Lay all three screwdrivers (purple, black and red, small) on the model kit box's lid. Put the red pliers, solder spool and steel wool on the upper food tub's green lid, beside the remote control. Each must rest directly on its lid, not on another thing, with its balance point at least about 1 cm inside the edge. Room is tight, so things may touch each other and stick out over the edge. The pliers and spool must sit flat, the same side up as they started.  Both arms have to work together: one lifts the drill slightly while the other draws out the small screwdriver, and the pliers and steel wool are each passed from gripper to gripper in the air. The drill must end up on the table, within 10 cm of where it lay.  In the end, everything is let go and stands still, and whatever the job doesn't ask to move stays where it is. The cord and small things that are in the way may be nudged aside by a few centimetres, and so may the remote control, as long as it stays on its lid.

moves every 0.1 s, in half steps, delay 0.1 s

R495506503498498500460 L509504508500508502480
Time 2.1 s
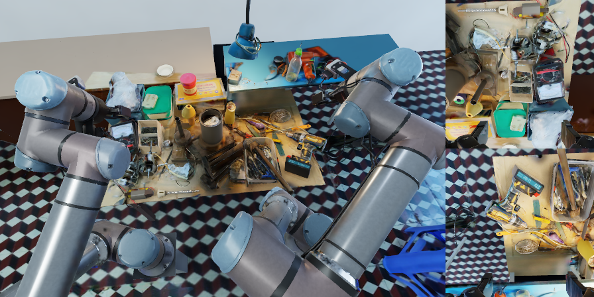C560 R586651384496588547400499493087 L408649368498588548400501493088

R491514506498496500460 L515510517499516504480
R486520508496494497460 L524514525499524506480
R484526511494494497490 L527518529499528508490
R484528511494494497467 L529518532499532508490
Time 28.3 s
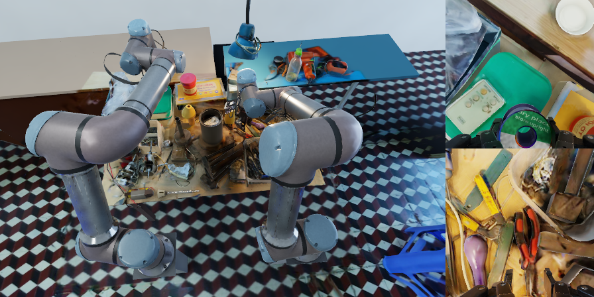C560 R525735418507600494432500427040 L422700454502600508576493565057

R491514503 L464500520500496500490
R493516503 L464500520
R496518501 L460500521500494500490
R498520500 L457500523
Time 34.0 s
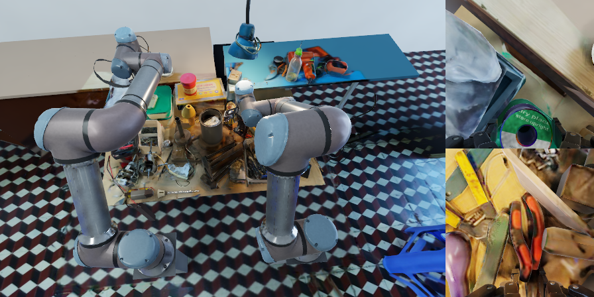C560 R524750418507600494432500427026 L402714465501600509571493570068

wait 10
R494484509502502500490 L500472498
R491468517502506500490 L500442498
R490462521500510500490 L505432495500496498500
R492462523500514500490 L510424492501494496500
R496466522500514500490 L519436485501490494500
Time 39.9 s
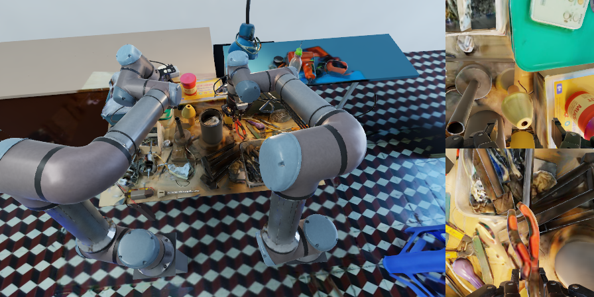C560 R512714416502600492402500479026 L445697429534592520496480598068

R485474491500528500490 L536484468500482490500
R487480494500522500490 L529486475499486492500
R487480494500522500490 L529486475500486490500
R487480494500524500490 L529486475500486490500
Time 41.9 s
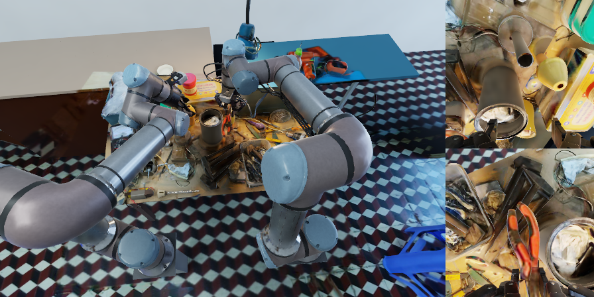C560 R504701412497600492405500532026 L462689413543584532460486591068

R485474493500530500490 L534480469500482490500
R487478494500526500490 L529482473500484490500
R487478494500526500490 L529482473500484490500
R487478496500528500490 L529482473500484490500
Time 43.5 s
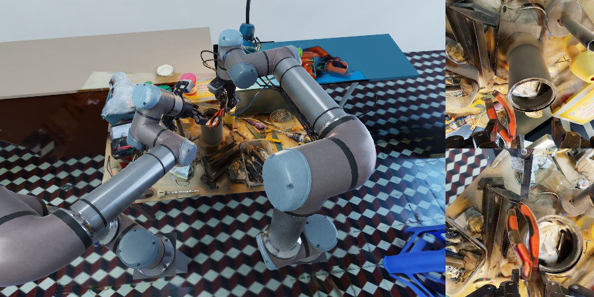C560 R499690411494600494427500568026 L477682399546577544435495576068

L538494478500482490500
L531496483499486492500
L530504491499490492500
L527508499501492494500
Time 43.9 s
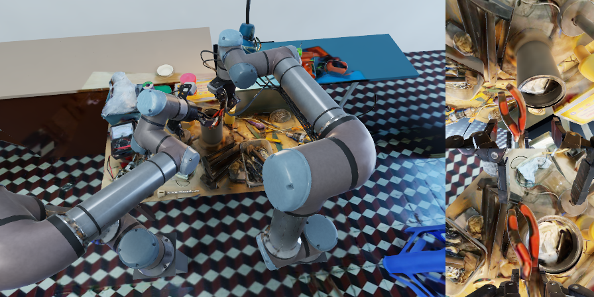C560 R499690411494600494427500568026 L482682396545576547429498571068

L524512502501494496500
L520514503
L517516507
L515516509
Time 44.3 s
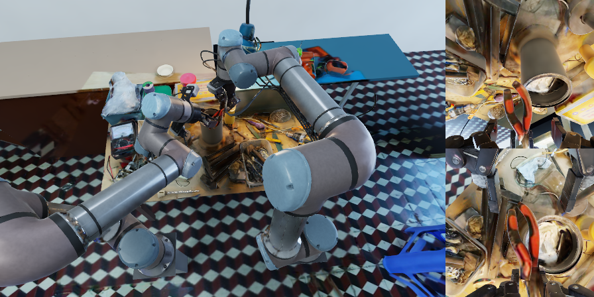C560 R499690411494600494427500568026 L484683396545575548427499569068

L513516508
L512516510
L510514510
L511514508
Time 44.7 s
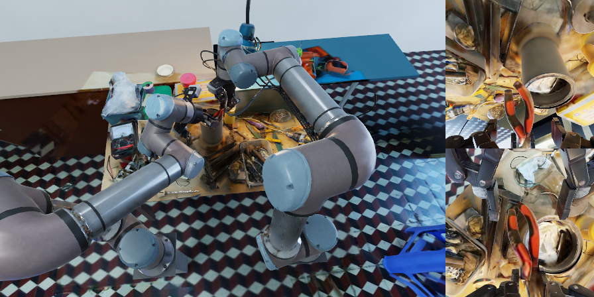C560 R499690411494600494427500568026 L486685397545575548427500569068

L509512508
L509510508
L507510505
L507508505
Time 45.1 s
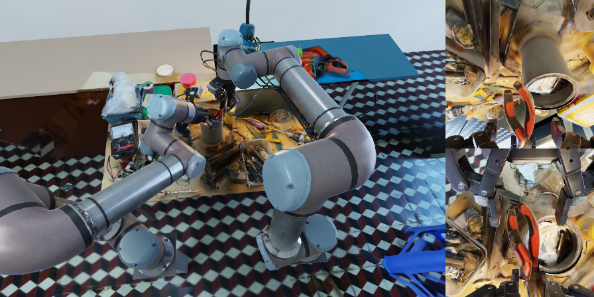C560 R499690411494600494427500568026 L487686398545575548427500568068

L507508505
L505508505
L505506505
L505506505
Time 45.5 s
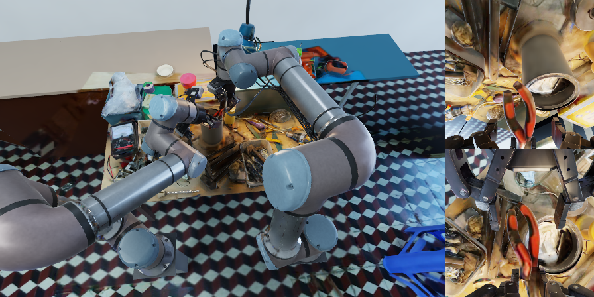C560 R499690411494600494427500568026 L488687399545575548427500568068

L505506505
L506506503
L506506503
L506504503
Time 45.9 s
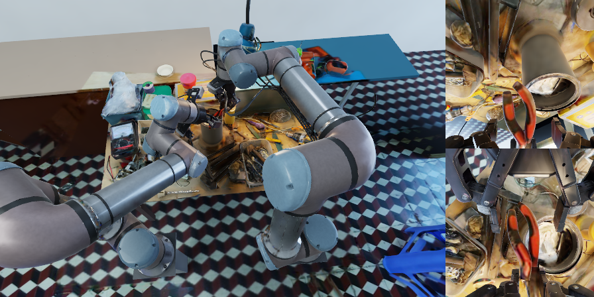C560 R499690411494600494427500568026 L488688399545575548427500568068

L506506503
L505506505
L503506505
L504504503
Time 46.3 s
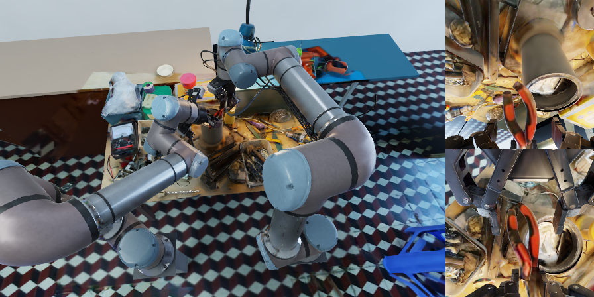C560 R499690411494600494427500568026 L489689400545575548427500568068

hold
hold
hold
hold
L502500500500500498460
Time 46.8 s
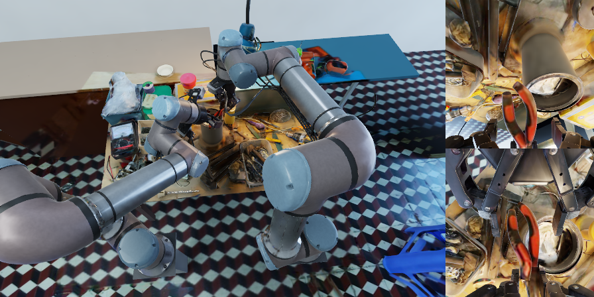C560 R499690411494600494427500568026 L489689400545575548427500569068

L500500500500500498460
L500500500500500498460
hold
L498500500500500500460
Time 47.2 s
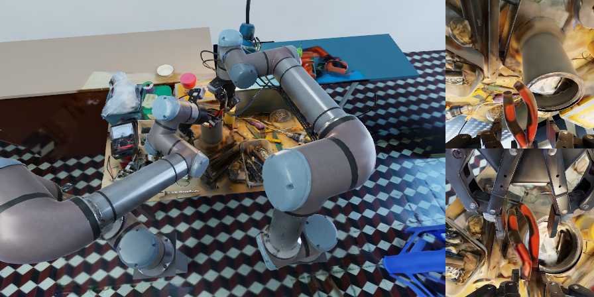C560 R499690411494600494427500568026 L489689400546575549427500569049

L498500500500500500460
L498500502500500500472
L498500500500500500472
L500500500500500500478
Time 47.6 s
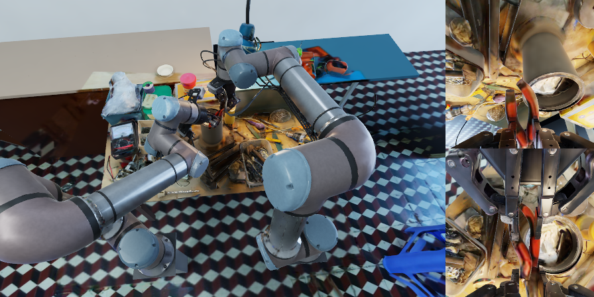C560 R499690411494600494427500568025 L489689400546574549427500569015

L500500500500500500492
hold
hold
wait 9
L500500500500500500540
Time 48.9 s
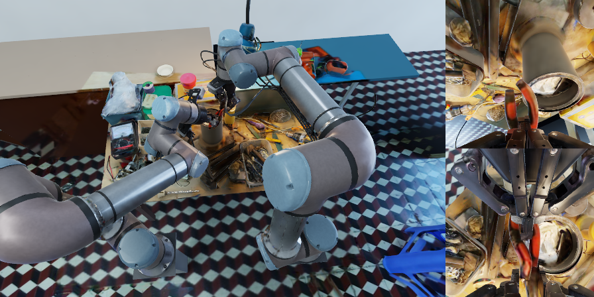C560 R499690411494600494427500568025 L489689400546574549427500569000

L500500500500500500540
L500500500500500500540
L500500500500500500540
L500500500500500500540
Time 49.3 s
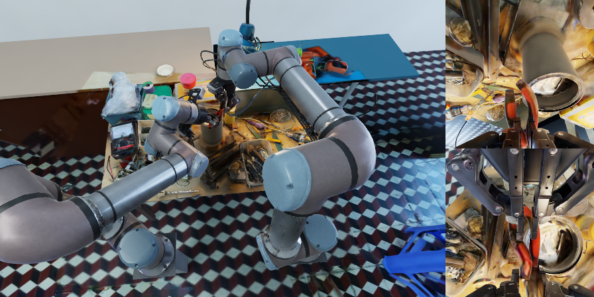C560 R499690411494600494427500568025 L489689400546574549427500569019

L500500500500500500537
L500500500500500500524
L500500500500500500524
L500500500500500500517
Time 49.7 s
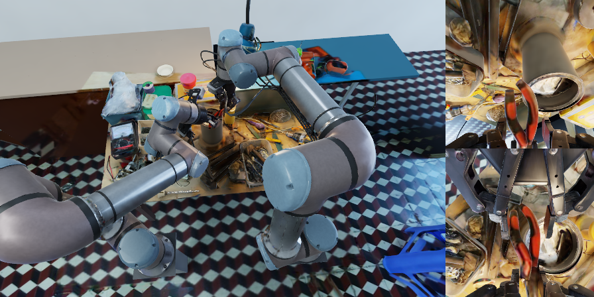C560 R499690411494600494427500568025 L489689400546574549427500569053

L500500500500500500505
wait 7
L502504500505500495500
L502506500510498492500
L502510502515498486500
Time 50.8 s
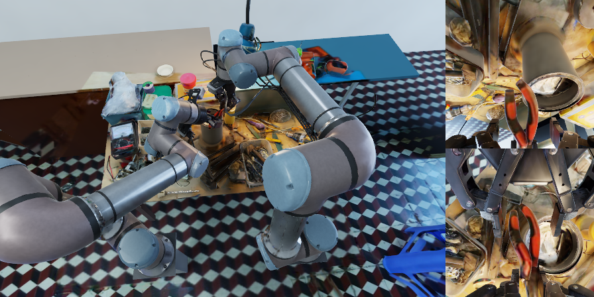C560 R499690411494600494427500568025 L489689400546574549427500568064

L504512503517498485500
L504512501517498485500
L502510500515498486500
L502508500514498488500
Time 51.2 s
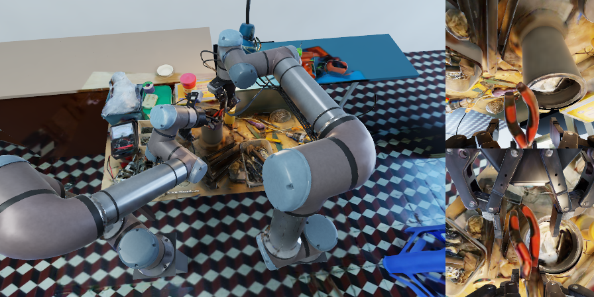C560 R499690411494600494427500568025 L489690400549569553427500568064

L502508500512498490500
L502508500512498490500
L502508500510498490500
L502508500510498490500
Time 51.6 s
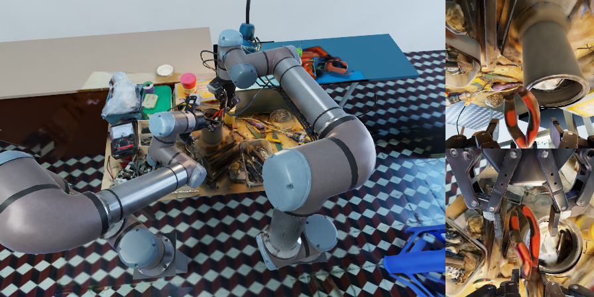C560 R499690411494600494427500568025 L490692401552562558426500567064

L502508500510498490500
L502508500510498490500
L502508500512498490500
L502506500512498492500
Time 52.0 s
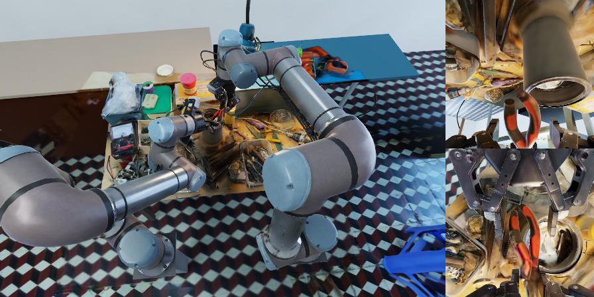C560 R499690411494600494427500568025 L490692401554558561425500567064

L502506500510498492500
L502506500509500494500
L502506500510500492500
L502506500507500493500
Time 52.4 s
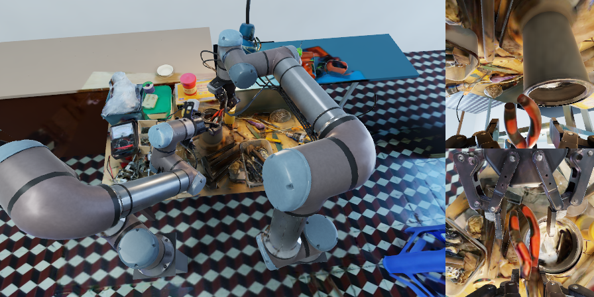C560 R499690411494600494427500568025 L490693401556554564425500566064

L502504500505500495500
hold
hold
hold
